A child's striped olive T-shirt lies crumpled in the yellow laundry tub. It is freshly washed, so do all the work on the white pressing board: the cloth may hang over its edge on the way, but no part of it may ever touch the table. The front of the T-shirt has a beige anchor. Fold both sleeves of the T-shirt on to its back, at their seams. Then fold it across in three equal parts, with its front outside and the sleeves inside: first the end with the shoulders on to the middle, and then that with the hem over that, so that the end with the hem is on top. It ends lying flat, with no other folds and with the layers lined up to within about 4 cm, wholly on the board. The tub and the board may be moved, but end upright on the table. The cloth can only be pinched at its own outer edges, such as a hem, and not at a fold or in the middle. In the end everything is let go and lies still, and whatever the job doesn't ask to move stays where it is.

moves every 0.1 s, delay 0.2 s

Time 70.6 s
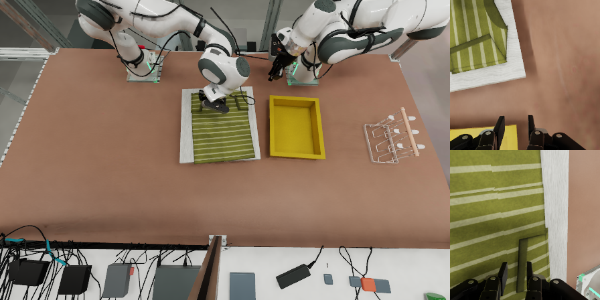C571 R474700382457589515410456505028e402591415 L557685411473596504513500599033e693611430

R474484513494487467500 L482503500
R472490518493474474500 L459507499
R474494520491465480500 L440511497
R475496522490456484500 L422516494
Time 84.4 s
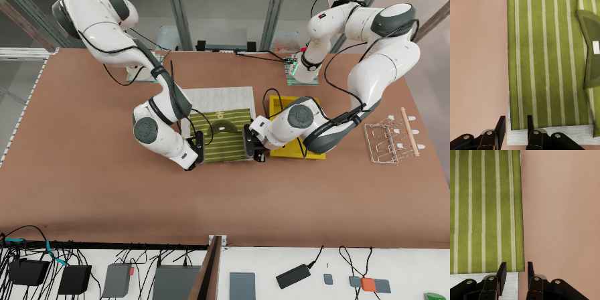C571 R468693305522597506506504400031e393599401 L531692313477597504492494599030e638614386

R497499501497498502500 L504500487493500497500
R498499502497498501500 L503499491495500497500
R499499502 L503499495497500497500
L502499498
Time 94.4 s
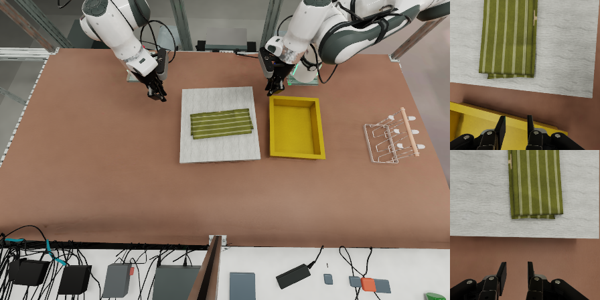C571 R432664366518598494507493401031e355565465 L550668377483598492483505598030e672589424

R510505512506496498500 L506489505500504500500
R510505512505496498500 L505490503499504500500
R510505512505496497500 L506491502499503500500
R509503508504496498500 L506492501
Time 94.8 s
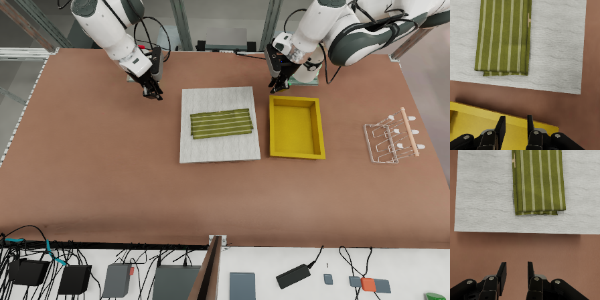C571 R430662366519598498508497400031e354565464 L552665378480598497483499599030e677594423

R505502504503497498500 L505493500
L505495499
L504497499
R500498499 L503499499
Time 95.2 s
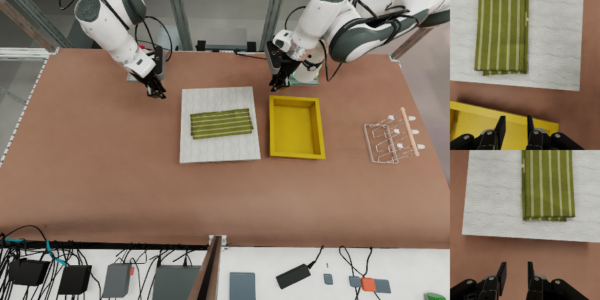C571 R433664369520598503511500401031e355565463 L552664379481598496485501599030e677594424

hold
hold
L499502502
L499503502
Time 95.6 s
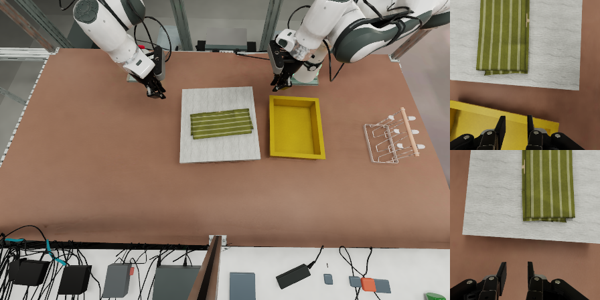C571 R433663368521598503512501401031e355565463 L553662378479598497485500599030e679596424

L499503502
L499502501
hold
hold
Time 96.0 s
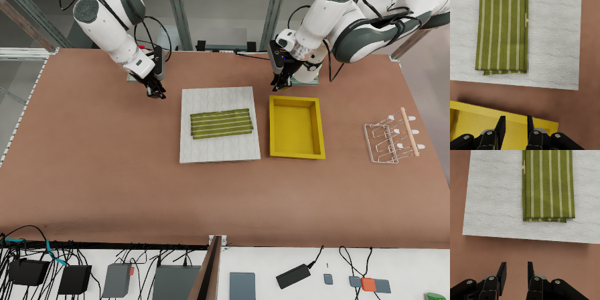C571 R433663368521598503512501401031e355565463 L553663379479598497485500599030e679596424

hold
hold
hold
hold
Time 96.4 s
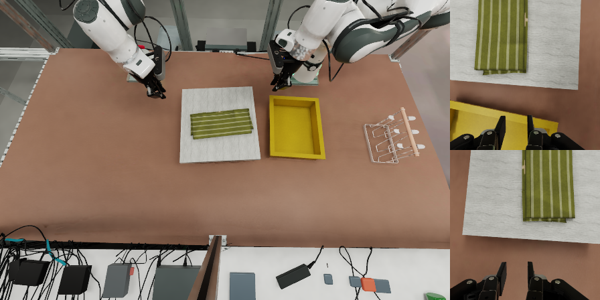C571 R433663368521598503512501401031e355565463 L553663379479598497486500599030e679596424

hold
hold
hold
hold
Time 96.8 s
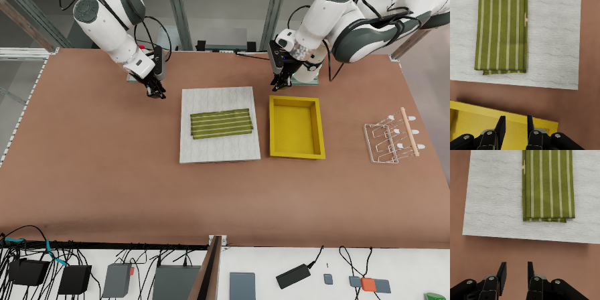C571 R433663368521598503512501401031e355565463 L553663379479598497486500599030e679596424

hold
hold
hold
hold
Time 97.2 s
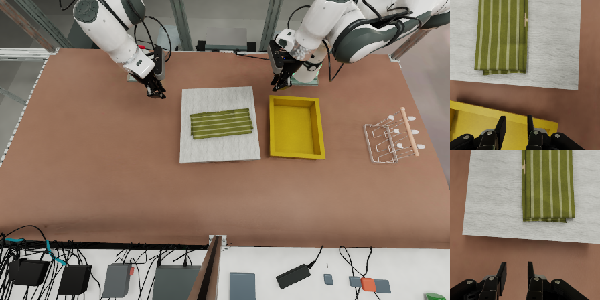C571 R433663368521598503512501401031e355565463 L553663379479598497486500599030e679596424

done
